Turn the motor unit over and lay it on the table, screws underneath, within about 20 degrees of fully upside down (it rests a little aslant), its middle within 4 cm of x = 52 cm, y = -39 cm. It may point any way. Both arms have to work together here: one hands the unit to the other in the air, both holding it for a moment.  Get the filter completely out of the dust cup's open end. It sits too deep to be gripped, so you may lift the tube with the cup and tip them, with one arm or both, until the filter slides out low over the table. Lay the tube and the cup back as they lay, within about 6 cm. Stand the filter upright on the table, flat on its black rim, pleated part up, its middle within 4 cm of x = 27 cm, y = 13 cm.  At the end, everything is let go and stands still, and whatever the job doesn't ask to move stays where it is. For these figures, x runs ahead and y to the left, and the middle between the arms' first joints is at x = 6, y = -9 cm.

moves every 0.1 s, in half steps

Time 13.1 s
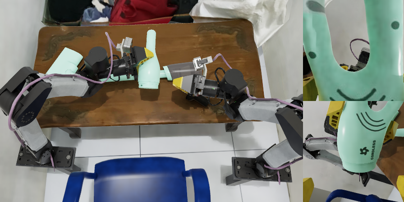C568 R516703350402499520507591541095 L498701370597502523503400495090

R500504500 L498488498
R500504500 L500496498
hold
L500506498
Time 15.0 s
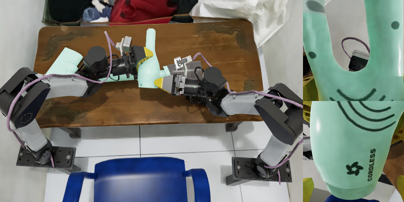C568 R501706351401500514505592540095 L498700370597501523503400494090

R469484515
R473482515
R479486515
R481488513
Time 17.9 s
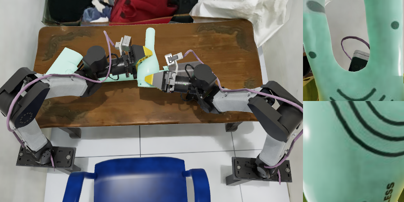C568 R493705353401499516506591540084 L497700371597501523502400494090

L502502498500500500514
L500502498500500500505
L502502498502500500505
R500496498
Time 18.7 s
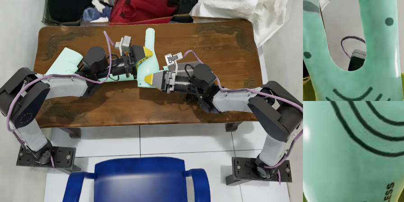C568 R493705353401500515506592539084 L497700370597501523503400492094

R528492497502500500490 L431510469503508512500
R554486498504502498490 L424512457509516524500
R582488500501502486490 L442516455515522531500
R598484508503502476490 L462532452516524537500
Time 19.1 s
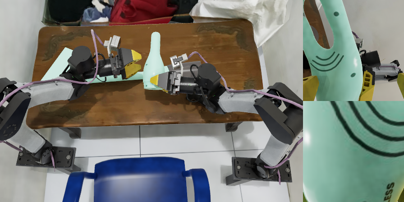C568 R500709354402508517514594532084 L488693364598501518505402479094

R582468506509498480490 L478568459504522540500
R578466498515492473490 L480586461498520548500
R578480494510488465490 L478582459500522550500
R556486491509486472490 L478560467500516540500
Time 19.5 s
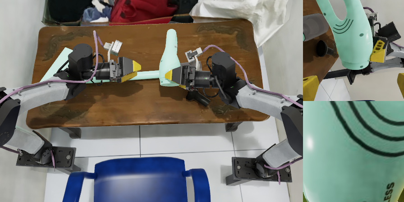C568 R512708356404522518527592530084 L486698360598515510517406471094

R562480499511488469490 L478554459504520540500
R568480499510486465490 L476562455504520544500
R554474494511484473490 L476558461500518540500
R564472497511486471490 L476556453502520542500
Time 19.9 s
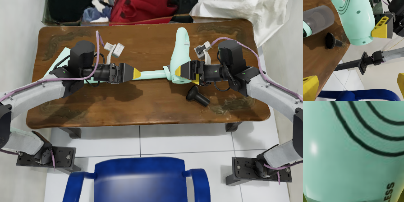C568 R524709360411543517546585527084 L484700355596529504528413459094

R570476493509484468490 L472558447504520546500
R556476489509484476490 L474554453500516540500
R566480495507486472490 L470556451502518542495
R574490497504486464490 L466560451504518546495
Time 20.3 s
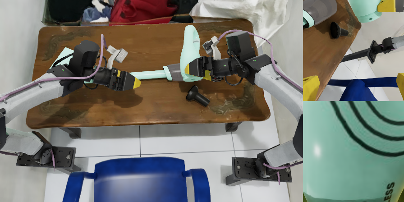C568 R534708361418556514558577528084 L484702350591541499535421449091

R558492495503488472490 L468554459500514540500
R564500503500488466490 L464552452502516544500
R572510501496488460490 L460552448504518548500
R556508499497488468490 L464546456502514540500
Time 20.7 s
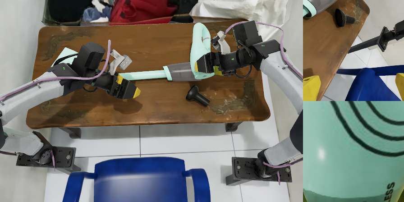C568 R544708365430570512570566528084 L483705345584554495540431439090

R566508507496490466490 L460546452504516544500
R572508507494488462490 L456552450506516548500
R554504504495490470490 L460546456502512542500
R563506511494490466490 L456546454504514544500
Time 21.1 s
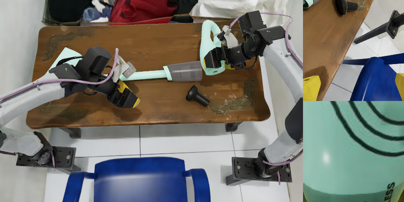C568 R553709369442581510579554528084 L482706340577564493542441431090

R568510509492490462490 L450548452506516548500
R552506506493490470490 L456542458504512542500
R563510513490492466490 L454542454506514544500
R569514513488494460490 L448546452508514550500
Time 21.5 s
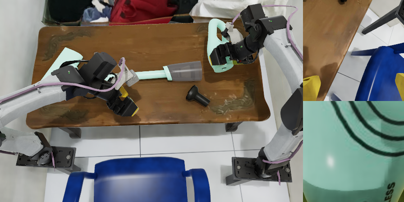C568 R562711374458590507588539528084 L481709335566575494544455422090

R554508510489494468490 L450540458504512544500
R561516513488494464490 L448538458506514546500
R569522513486494461490 L442544459508514550500
R556518507488494466490 L446542462504510546500
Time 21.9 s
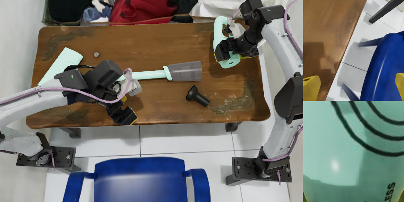C568 R569713379472596505592525528084 L480710330558582496542466416090

R558534509488496466490 L446542462504512546495
R558548503486496467490 L442544467506510548495
R556552509486496467490 L444546464506510550500
R548564508489498474490 L444548462506512550500
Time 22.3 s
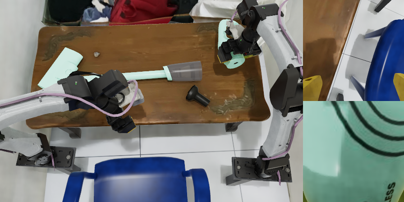C568 R577720383488599501595512529084 L479711325549587499538478410085

R538562502493498480490 L441546471506508550500
R528556497495498486490 L441542475504506548500
R522554491494498490490 L443538479504504544500
R518546489494498492490 L445536482502504540500
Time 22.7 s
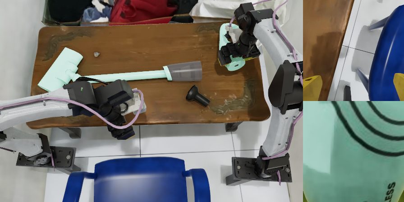C568 R580730385494600501596505529084 L478713321539592502534488407085

R513542487494498494490 L443536485502504540500
R513536485492498494490 L445534486500502538500
R511532483492498494490 L447532486500502538500
R511530481492498496490 L447532486500502536500
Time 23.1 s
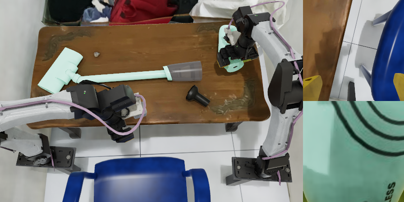C568 R581734387495600502596504529084 L477714319534594505532493405085

R511530477490498496490 L447530484500502536500
R511528477490498496490 L445530486500502536500
R511524479490498496490 L447530488500502536500
R511520477490498496490 L448528492498500534500
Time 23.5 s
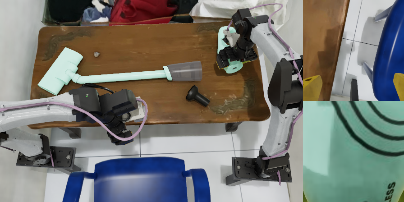C568 R581737387495600503595504529084 L477715317530595506530497405085

R511518475490500496490 L450526494495498532500
R511514475488500497490 L450524496495498530500
R511512475488500497490 L450524494495498528500
R511508475488500497490 L450526494495498528500
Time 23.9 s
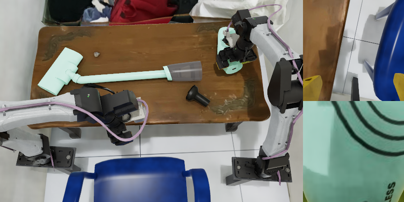C568 R581738387495600503595504530084 L476715317528596507530498405085

R511508475490500496490 L454524494495498526500
R511506477490500496490 L458518494495498522500
R509506480492500496490 L466512496497498516500
R505502486494498498490 L474506495496498510500
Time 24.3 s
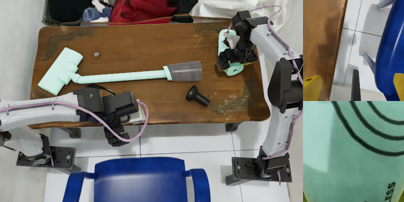C568 R582738385496600500596503529084 L473718317520598506530499405085

R504502492 L484504497498500506500
R500500496 L490502498
L496500498
hold
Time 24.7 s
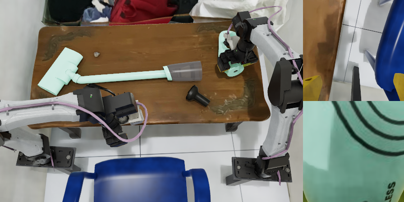C568 R582739384497600499595503530084 L471718316517598505530499405085

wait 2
R500508500
R500520500
R500528500
R498532506
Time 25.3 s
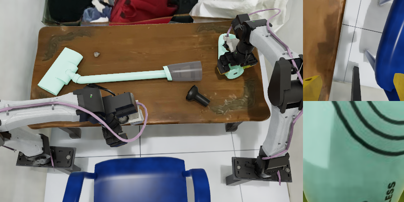C568 R582741383497600497595504530084 L471718316517598505530499405085

R498532510
R497532514
R497522512
R497514512
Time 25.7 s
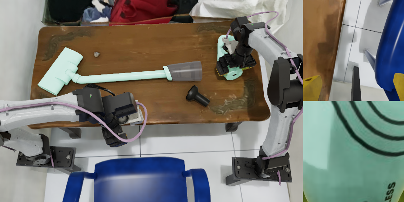C568 R582744383497600498595504530084 L471718316517598505530499405085

R498512506502502500514
R498512504500502500512
R498512504500502500511
R500512498
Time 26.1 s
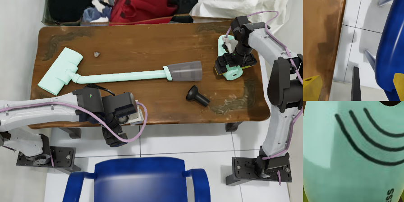C568 R582745385497600500595503530094 L471718316518598505530499405085

R500510496
R500510494
R500482494
R500452494
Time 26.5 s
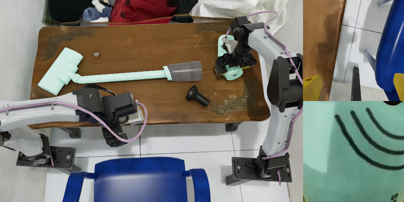C568 R582745384497600499595503530094 L471718316518598505530499405085

R486408497500494502500
R472372499504490506500
R448384492508478510500
R425406481511468514500
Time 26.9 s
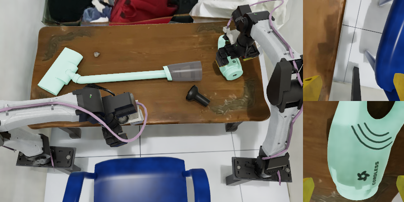C568 R580733387496600502595503532094 L471718316518598505530499405085

R425434473509468516500
R417444480513464519500
R413446488517462521500
R428450493517468519500
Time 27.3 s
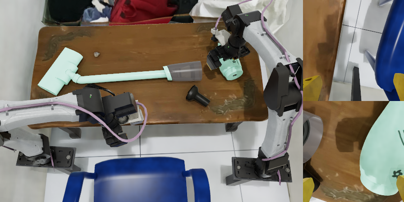C568 R568729384490599503587507548094 L471718316518598505530499405085

R418450494521464523500
R410450496521462525500
R424454497519466523500
R414452496521464523500
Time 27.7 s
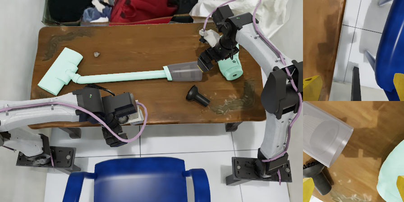C568 R557727383482598506578511562094 L471718316518598505530499405085

R408452496523462525500
R418452498521466523500
R410452498523464525500
R406452498523462527500
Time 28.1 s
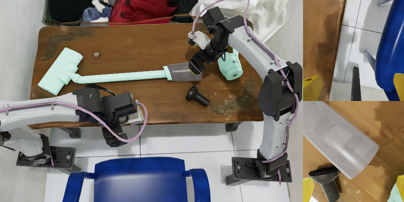C568 R547726382475597507568512572094 L471718316518598505530499405085

R414454500521466525500
R406456498521464527500
R400460501523462527500
R404462502521464525500
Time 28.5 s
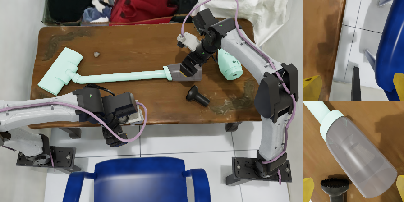C568 R536725381467594509555512582094 L471718316518598505530499405085

R396468503521462527492
R392478503519462527492
R398488503517464525495
R394494501517464523493
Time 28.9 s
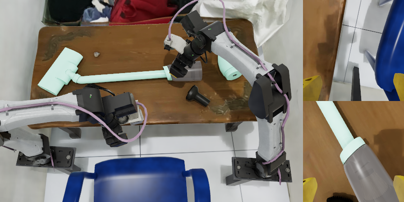C568 R522725381457590509539510592085 L471718316518598505530499405085

R390492501519464525493
R386490501519464527500
R384492501519462527492
R384494501519462527492
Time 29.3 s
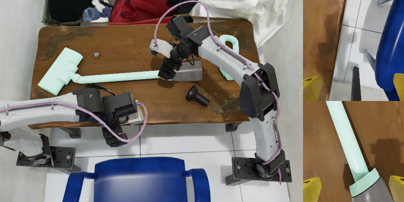C568 R507728381449586507524506597075 L471718316518598505530499405085

R386494499519464527500
R412488498515472521500
R412486498515472521493
R414484498515472521493
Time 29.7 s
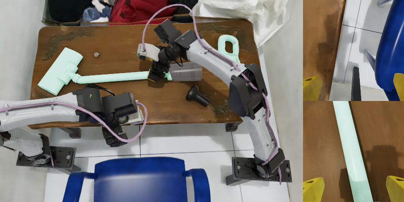C568 R496731381444582505511502599069 L471718316518598505530499405085

R414486498515472523500
R422492492511474520500
R432490491509476518500
R440484495509480518495
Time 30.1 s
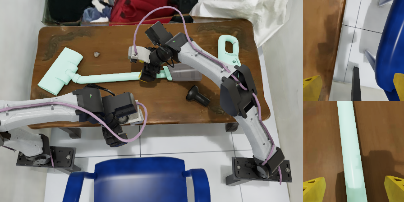C568 R487734380440580502503499600067 L471718316518598505530499405085

R450480494509482516495
R456480492507484516500
R456480494507484516500
R458482492507484514500
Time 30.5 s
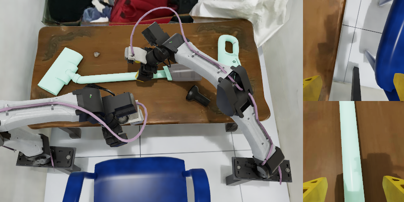C568 R483734381438578501498497600063 L471718316518598505530499405085

R456484492507484514500
R459484490505486514500
R465482490505488512500
R471480489503490512500
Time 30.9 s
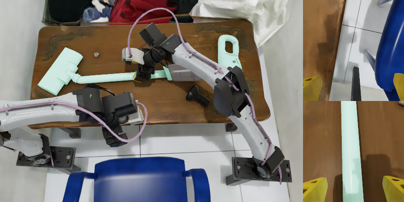C568 R481735380437577500495496600063 L471718316518598505530499405085

R474478493505490512500
R476476493505492512500
R476478493505492512500
R476478493502492510500
R480480493502492510500
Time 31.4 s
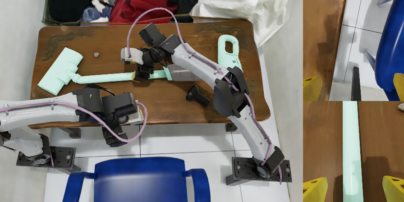C568 R479734380435576500494495600063 L471718316518598505530499405085

R486484495502494506500
R496496496
hold
hold
